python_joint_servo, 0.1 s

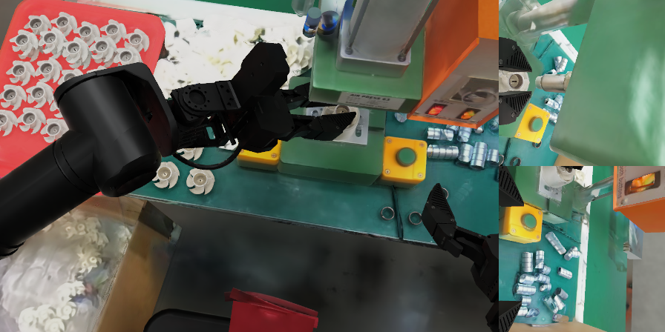R joints 30 -25 -17 -159 -56 62 -28, 381 -231 138, 82 13 -56, 14 -99 -2, 108. L joints -30 40 -40 -120 43 47 -12, 466 -39 130, 43 -76 -49, -87 -49 0, 25. Camera 157 41 770, 30 5 -95, 17 -98 0
right.servo_j([0.530, -0.439, -0.290, -2.768, -0.974, 1.083, -0.486])
right.gripper.move(0.108)
left.servo_j([-0.525, 0.696, -0.690, -2.089, 0.750, 0.823, -0.217])
left.gripper.move(0.025)

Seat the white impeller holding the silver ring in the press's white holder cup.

left.servo_j([-0.520, 0.698, -0.694, -2.084, 0.746, 0.817, -0.218])
left.gripper.move(0.000)
